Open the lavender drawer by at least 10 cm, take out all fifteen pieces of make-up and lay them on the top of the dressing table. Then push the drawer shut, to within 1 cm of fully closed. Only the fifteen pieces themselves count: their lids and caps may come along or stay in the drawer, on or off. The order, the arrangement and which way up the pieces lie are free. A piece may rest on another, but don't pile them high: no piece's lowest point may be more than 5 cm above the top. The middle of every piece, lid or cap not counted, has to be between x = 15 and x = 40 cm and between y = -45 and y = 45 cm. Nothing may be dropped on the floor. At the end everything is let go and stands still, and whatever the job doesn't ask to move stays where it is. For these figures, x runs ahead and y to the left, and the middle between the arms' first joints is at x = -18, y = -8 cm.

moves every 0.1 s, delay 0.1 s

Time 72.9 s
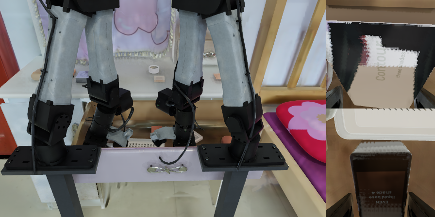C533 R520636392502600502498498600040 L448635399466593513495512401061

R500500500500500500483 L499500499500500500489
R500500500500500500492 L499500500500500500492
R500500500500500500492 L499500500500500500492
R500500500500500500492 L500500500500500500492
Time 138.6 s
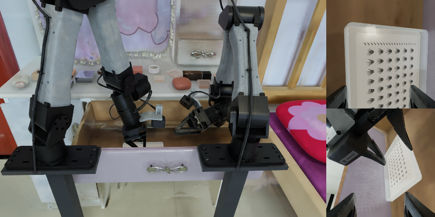C533 R515612398410528466499575566050 L491625393535593486505483402061

R485521498 L496479475494501502500
R477525495 L497487478494501502500
R475524493 L496495482493500501500
R476519495 L497501486493500501500
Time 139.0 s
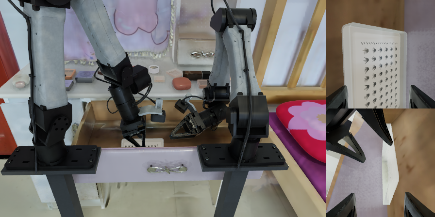C533 R509617395412529463497576566050 L491618390534593486504483401061

R483514501500503500500 L497503487494500501500
R486512504500504501500 L497503487494500501500
R487510505501504501500 L497503488494500501500
R487509502501503501500 L497503488494501501500
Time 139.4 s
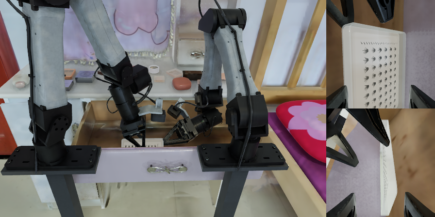C533 R505620394411530464499576565050 L491618390534593486505483402061

R488507500 L497503487494501501500
R489506504501503502500 L497503487494501501500
R489504506502503502500 L497503487494501501500
R489504506502502503500 L497503488494501501500
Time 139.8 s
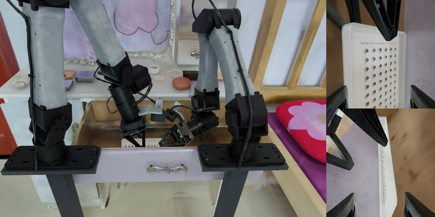C533 R502622392412530464500577564050 L491618390534593486505483402061

R489503505502502503500 L497503487494501501500
R491501506503502503500 L497503488494501501500
R495500505502502502500 L497503488494501501500
R496499506502502503500 L497503487494501501500
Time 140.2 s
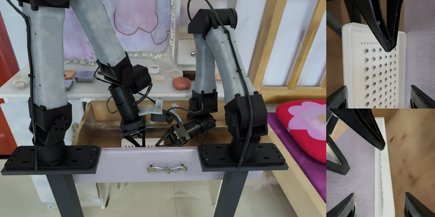C533 R500623391412530464501577564050 L491618390534593486505483402061

R496499508503501503500 L497503487494501501500
R497498507503501503500 L497503487494501501500
R497498506503501503500 L497503487494501501500
R498498504502501502500 L497503488494501501500
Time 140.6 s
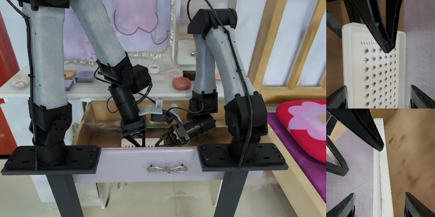C533 R500623392411530465500577564050 L491618390534593486505483402061

R498499504 L497503488494501501500
R499499503 L497503487494501501500
L497503487494501501500
L497503488494501501500
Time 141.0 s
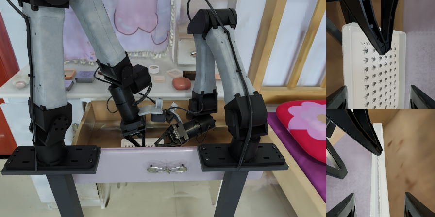C533 R499623393410529466500576565050 L491618390534593486505483402061

L497503488494501501500
L497503488494501501500
L497503487494501501500
R500500499500500500460 L497503487494501501500
R500500499500500500460 L497503488494501501500
R500500500500500500476 L497503487494501501500
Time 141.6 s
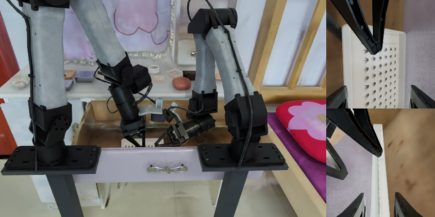C533 R499623393410529466500576565014 L491618390534593486505483402061

R500500500500500500493 L497503488494501501500
R500500500500500500494 L497503488494501501500
R500500500501499500494 L497503488494501501500
L497503488494501501500
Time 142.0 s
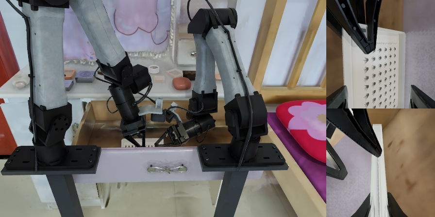C533 R499623393410529466500576565013 L491618390534593486505483402061

L497503488494501501500
R501501498 L497504488494501501500
R500501498 L497504488494501501500
L497504488494501501500
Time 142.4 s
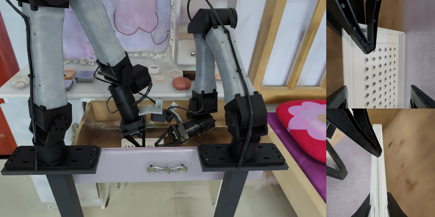C533 R499623393410529466500576565013 L491618389535593486505483402061

L497504488494501501500
L497504488494501501500
L497504488494500501500
L497504488494500501500
L497504488494501501500
L497504488494501501500
L497504488494501501500
L497504488494501501500
L496493498496500501485
L495482508498500500485
L495482506497500500491
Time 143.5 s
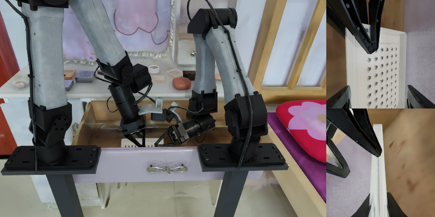C533 R499622392410528466498575566013 L490617390533593485506482402047

R502502501 L489475505504501501500
R502502501 L489467517516501499500
R502502500 L497464532525501495500
R502502500 L496463535531501496500
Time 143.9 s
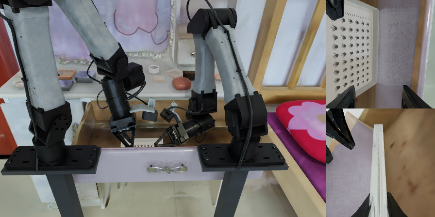C533 R499622392410528466498575566013 L482609381527594479507476403046

R502502500 L491466531534500499500
R501502500 L493472530531500499500
R502502499 L502475527534499500500
R501502500 L509478524536498501500
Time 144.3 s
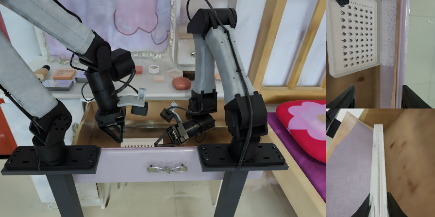C533 R499622392410528466498575566013 L475603379523597495505493400046

R501488506 L517481518539497500500
R500474511 L525480519541493498500
R500474509 L528481527534489494500
R497464507496506497490 L537481526534486490500
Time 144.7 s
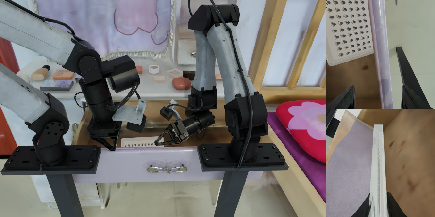C533 R499619395412533465500574568013 L474603371513598516492517402046

R495458502493510493490 L544482521535485488500
R493460506495511495490 L547482516531490486500
R489459510494513493490 L554482512531488482500
R488460509492514490490 L562481508531488478500
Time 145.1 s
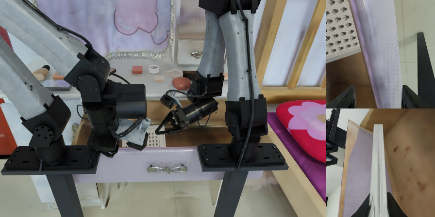C533 R499607395414544473518574565013 L473605370500591542489542410046

R490465504492512492490 L564481503526492477500
R489461505492513491490 L566484498525491476500
R490462502489515488490 L567487492525492475500
R492468498489512490490 L563490490521495476500
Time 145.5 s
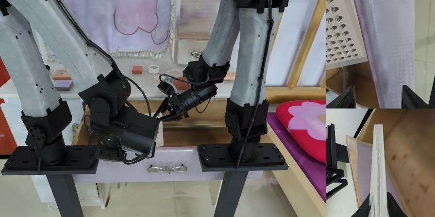C533 R497597397417554482533572561013 L479605368497579561488560421046

R493465498489513489490 L560495487521496477500
R493465498487515487490 L557497485522496479500
R492466499490512490490 L554499486519497481500
R491460503492513489490 L552504484519499482500
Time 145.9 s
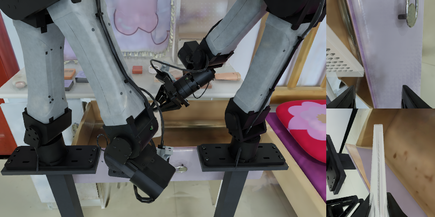C533 R495587396424564489550569553013 L487607363497564577488576436046

R492460504490515486490 L547507485521499484500
R492469502492511489490 L542507488516500485500
R492467507493513489490 L538518489509502483500
R493470510492515486490 L534525492504502483500
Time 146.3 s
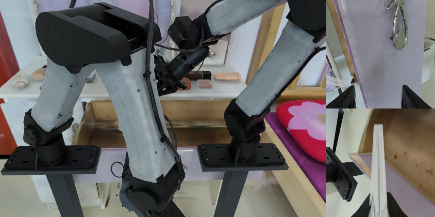C533 R494578398433574494566563541013 L491609360495549587489586450046

R489469513493518492490 L534538492501503484500
R488471516494521500490 L535547492499504484500
R491481515493524507490 L535536492497504482500
R489479516495524513490 L537525490496504481500
